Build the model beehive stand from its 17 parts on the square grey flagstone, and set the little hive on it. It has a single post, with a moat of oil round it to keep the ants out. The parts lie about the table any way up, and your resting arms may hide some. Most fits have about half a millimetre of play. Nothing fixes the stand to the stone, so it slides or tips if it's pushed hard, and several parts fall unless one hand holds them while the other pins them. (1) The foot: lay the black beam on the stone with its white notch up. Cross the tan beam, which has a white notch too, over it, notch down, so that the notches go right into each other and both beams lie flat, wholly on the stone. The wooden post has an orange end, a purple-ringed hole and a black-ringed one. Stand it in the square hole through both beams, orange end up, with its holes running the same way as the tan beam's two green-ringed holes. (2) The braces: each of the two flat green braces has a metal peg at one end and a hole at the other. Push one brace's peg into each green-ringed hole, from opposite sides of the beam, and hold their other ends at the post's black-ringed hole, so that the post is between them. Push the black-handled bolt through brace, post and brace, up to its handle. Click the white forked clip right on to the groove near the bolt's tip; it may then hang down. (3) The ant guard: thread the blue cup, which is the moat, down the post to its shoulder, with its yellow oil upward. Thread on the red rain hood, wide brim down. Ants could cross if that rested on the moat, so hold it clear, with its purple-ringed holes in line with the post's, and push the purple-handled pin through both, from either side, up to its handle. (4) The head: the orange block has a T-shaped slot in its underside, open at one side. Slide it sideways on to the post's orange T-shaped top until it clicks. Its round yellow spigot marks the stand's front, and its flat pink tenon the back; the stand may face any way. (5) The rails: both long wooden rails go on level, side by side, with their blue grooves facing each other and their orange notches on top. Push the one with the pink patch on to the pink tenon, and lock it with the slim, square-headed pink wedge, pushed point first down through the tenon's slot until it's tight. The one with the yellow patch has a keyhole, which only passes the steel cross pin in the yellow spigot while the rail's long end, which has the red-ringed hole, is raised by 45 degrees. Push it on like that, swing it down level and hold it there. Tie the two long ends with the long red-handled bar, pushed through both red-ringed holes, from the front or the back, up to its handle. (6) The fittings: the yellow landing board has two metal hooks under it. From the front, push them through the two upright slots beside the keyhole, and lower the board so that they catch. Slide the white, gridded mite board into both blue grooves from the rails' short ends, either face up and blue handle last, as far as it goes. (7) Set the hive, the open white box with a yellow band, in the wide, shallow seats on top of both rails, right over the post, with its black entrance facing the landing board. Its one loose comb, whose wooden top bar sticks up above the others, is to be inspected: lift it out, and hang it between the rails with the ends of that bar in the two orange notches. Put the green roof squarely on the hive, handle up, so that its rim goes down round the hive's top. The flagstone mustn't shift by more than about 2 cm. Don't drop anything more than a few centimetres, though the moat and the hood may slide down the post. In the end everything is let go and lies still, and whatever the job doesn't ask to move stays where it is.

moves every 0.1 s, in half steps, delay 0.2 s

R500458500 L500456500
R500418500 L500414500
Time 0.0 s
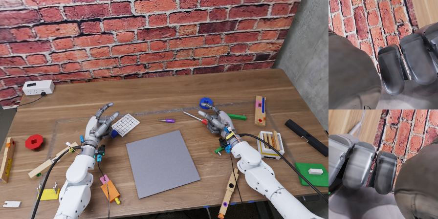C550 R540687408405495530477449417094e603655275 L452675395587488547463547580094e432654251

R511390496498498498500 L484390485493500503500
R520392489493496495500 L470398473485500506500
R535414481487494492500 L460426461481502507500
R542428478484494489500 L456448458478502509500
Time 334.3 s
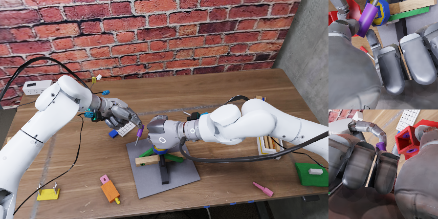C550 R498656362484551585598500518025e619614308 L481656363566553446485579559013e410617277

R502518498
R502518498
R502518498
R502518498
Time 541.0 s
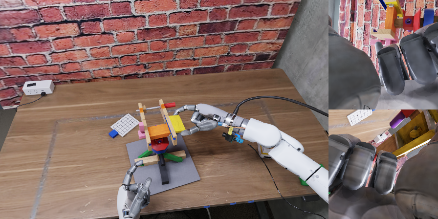C550 R516659368418549471528489405079e625638277 L489659322572455553467544583076e467651185

hold
hold
hold
R513492506
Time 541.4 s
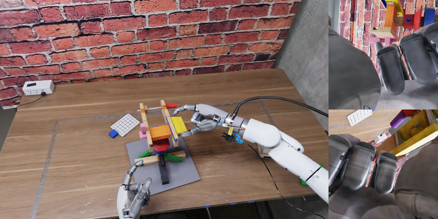C550 R516659368418549471528489405087e625638276 L489659322572455553467544583076e467651185

R525486510
R530484513
R519492509
R515494507
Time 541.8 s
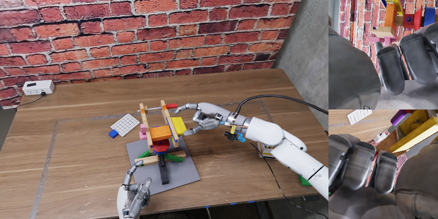C550 R518657368418549470528490405087e626637277 L489659322572455553467544583076e467651185

R515494505
R517494507
R517494507
R517494507
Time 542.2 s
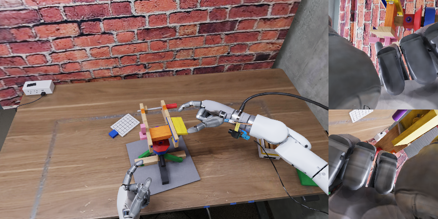C550 R521655369418549470528490405087e627636277 L489659322572455553467544583076e467651185

R517494507
R511496506
R508498503
R504500503
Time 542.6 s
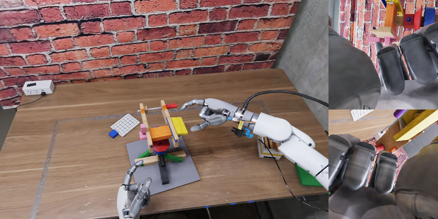C550 R524654370418549471528490405087e628635277 L489659322572455553467544583076e466651185

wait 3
L484514522494500513500
L471528544487500528500
L470516536492500523500
L468512537495500521500
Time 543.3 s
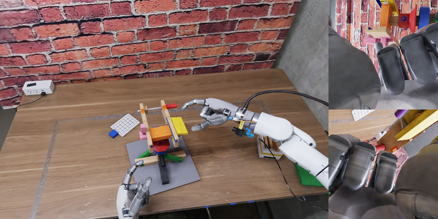C550 R524654370418549471528489405087e628634277 L488662324575461554465545582076e465651186

L466526547489500529500
L470514538492498523500
L470510538492498523470
L468524546489500529470
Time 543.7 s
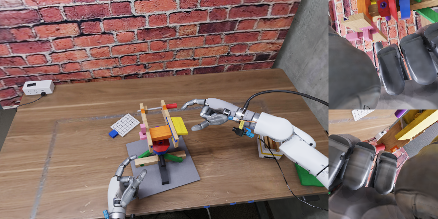C550 R524654370418549470528489405088e628634277 L482667332580479556457544579076e459653189

L470514538493500521488
L469512540495500521500
L466522547489500529500
L470514538492498523500
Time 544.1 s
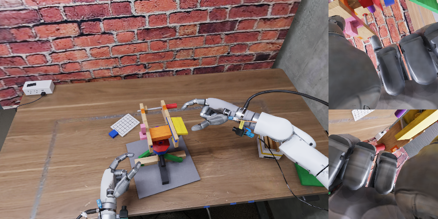C550 R524654370418549470528489405088e628634277 L477672339583496556450542576046e453654193

L471510540494500523500
L468524547489500529500
L470512538493500521500
L471510540495500521500
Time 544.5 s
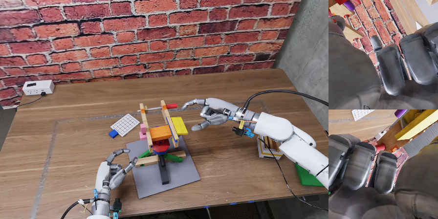C550 R524654370418549470528489405088e628634277 L471678346582515556443538573046e448655198

L468524547489500529500
L474516538493500521500
L474512538492500523500
L468526547489500531500
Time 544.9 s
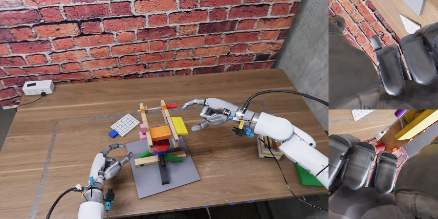C550 R524654370418549470528489405088e628634277 L465682354578532554437533571046e442656205

L477514539493500521500
L479514541493500521500
L472530546487500528500
L478516537493500521500
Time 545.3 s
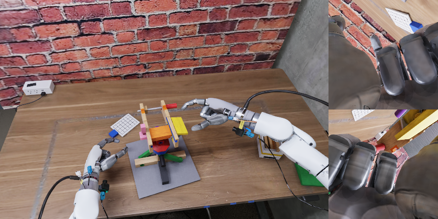C550 R524654370418549470528489405088e628634277 L460686362571548552432526569046e438657212

L479514539493502521500
L472528546487502528500
L476518539493500521500
L479512541493500521500
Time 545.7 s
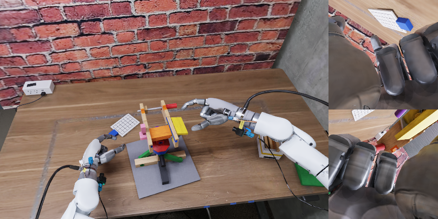C550 R524654370418549470528489405088e628634277 L454692369561563547428520567046e434657220

L475528545487500528500
L479516539493500521500
L484510536495502517500
L481520531493502519500e484488546
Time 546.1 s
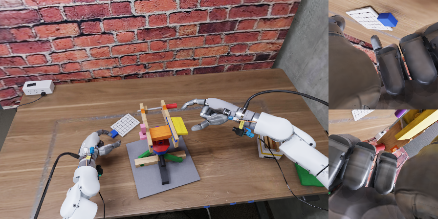C550 R524654370418549470528489405088e628634277 L449696376549576542425512566046e430656231

L480518533493500519500
L485512528493500515500
L495504517497500508500
L494504513497500508500
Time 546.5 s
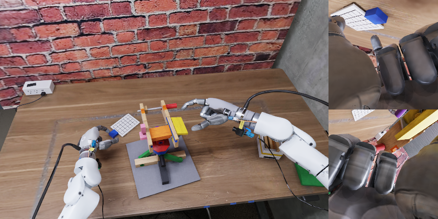C550 R524654370418549470528489405088e628634277 L445700382540583539425506566046e428654238

L494508513497500508500
L492508513497500508500
L492506513497500508500
L494506511497500508500
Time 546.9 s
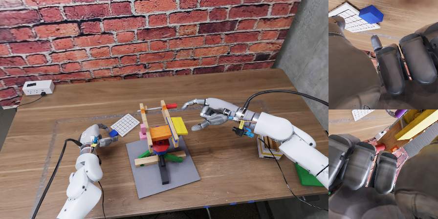C550 R524654370418549470528489405088e628634277 L444701385535586537424503565046e428654243

L494506513497500508500
L496506510497500506500
L497502506
hold
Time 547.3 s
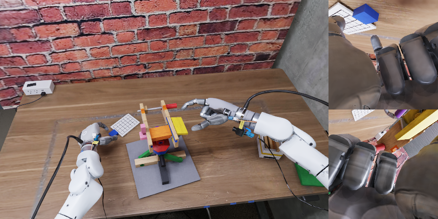C550 R524654370418549470528489405088e628634277 L442703387531588535424501565046e427653245

hold
hold
L496516510
L491528517
L493528519
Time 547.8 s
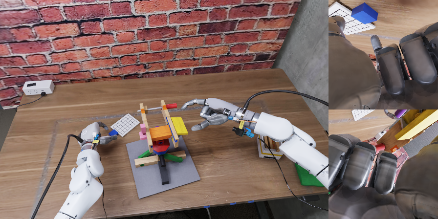C550 R524654370418549470528489405088e628634277 L442703387530589534424501565046e428653247

L498516514
L504512511
L507514509
L509514508
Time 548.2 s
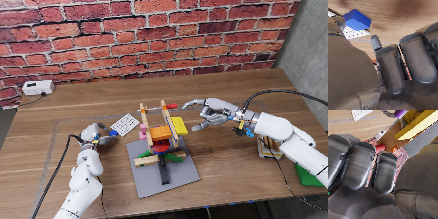C550 R524654370418549470528489405088e628634277 L440708390530589534424501565046e429653249

L507510507
L509510508502500500492
L509510508502500500492
L511512506
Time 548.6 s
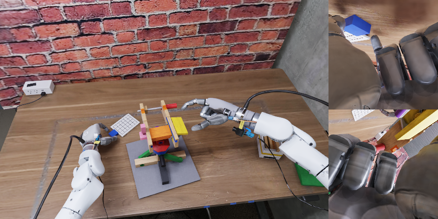C550 R524654370418549470528489405088e628634277 L440711391530589534424501565045e430653251

L507506505502500500462
L506500503502500500461
L504498503500500500474
L504498503500500500474
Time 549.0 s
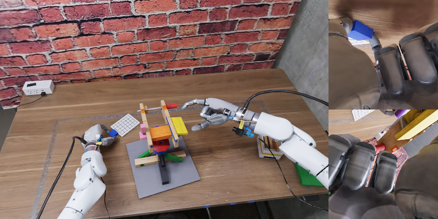C550 R524654370418549470528489405088e628634277 L441713392529589535424500565029e431654252

L506498501500500498474
L506498501
L506498501
L504498501
L504498501
L504498501
L504498501
L504498501
L504498503
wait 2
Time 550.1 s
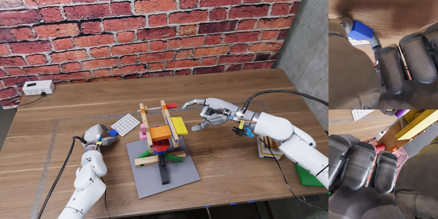C550 R524654370418549470528489405088e628634277 L441713392530589535424500565029e431654252

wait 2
L493470479502496500490
L487442457502490498490
L480454438502486498490
L479482428502484498490
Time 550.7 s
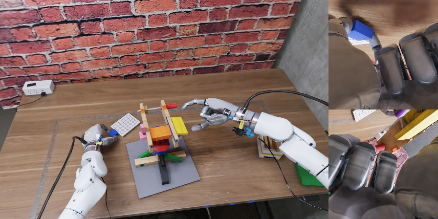C550 R524654370418549470528489405088e628634277 L441709390530589536423501563029e431654249

L478502422500482498490
L484504447500488500490
L484498449500488500490
L482494438500486500490
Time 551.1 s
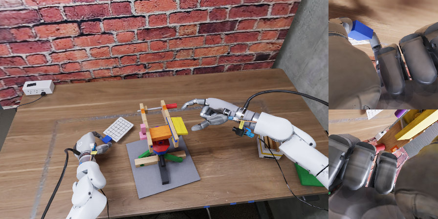C550 R524654370418549470528489405088e628634277 L437705377527588540416501555029e430656237

L478498425500484500490
L486502449500490500490
L486500447498488502490
L481494440498486502490
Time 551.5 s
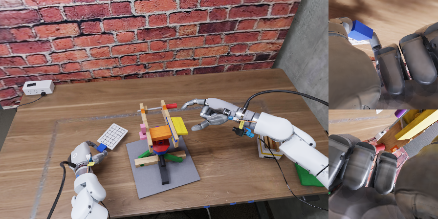C550 R524654370418549470528489405088e628634277 L434705366524588542412501547029e432657227

L482496436500486502490
L484500447500488502490
L488510460498492502490
L491514470498494500490
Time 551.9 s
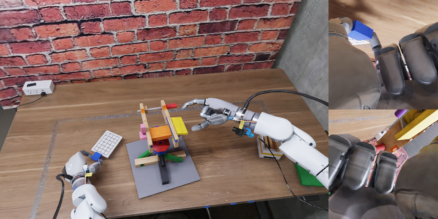C550 R524654370418549470528489405088e628634277 L431704356519588543408501540029e434657220

L491516478
L493512483500496502490
L492512485
L494512485500496502490
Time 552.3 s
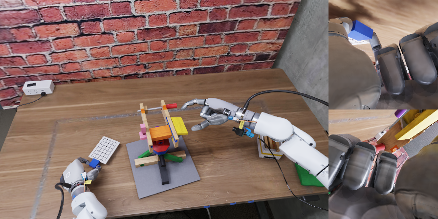C550 R524654370418549470528489405088e628634277 L430707351518589543407501536029e436657215

L494512485
L494510487
L492510487500496502490
L493506491
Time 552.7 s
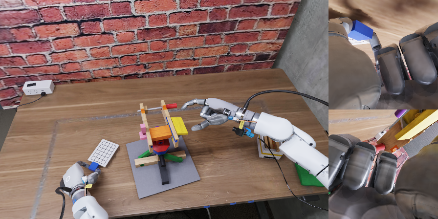C550 R524654370418549470528489405088e628634277 L429709348516589543406500535029e437657213

L497502495
hold
hold
hold
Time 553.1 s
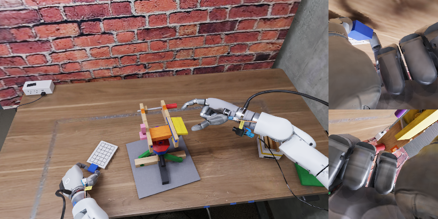C550 R524654370418549470528489405088e628634277 L429710347515589543406500533028e438657213

L498506498
L498512498
L500514498
L500512498
L502508500498500498490
L502508500
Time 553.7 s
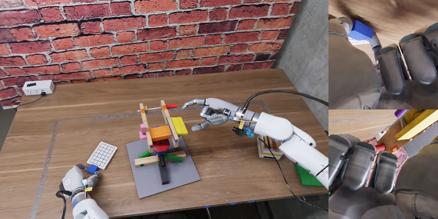C550 R524654370418549470528489405088e628634277 L428711347515589543406500533028e438657212

L500508500
L500506500
hold
hold
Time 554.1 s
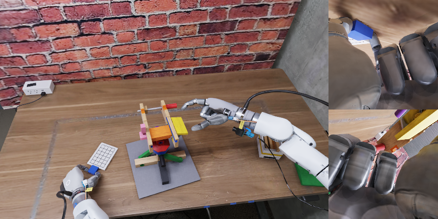C550 R524654370418549470528489405088e628634277 L429712347516589543406501533028e438658213

hold
L500502500500500500518
L500502500500500500518
L500502498500500500516
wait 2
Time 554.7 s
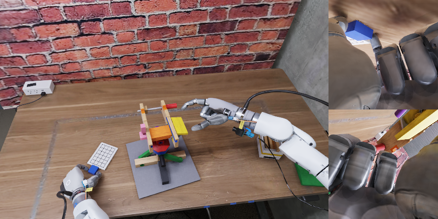C550 R524654370418549470528489405088e628634277 L429713347515589543406500533040e438658213

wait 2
L495482491
L493464483
L489452480
L489450478
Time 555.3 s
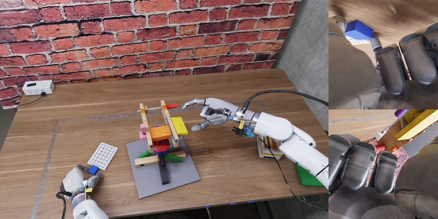C550 R524654370418549470528489405088e628634277 L429711346516589543406501533041e438657212

L492470487
L495488495
hold
hold
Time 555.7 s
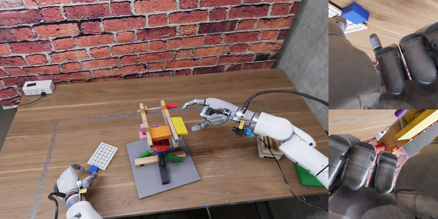C550 R524654370418549470528489405088e628634277 L427704343516589543406501533041e435655208

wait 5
R477462492508494491500 L471472489
R452424486517488484500 L442446481
R430404481526482480500 L421430477
R424418480528482478500 L421430475
R431442479524482480460 L429438476
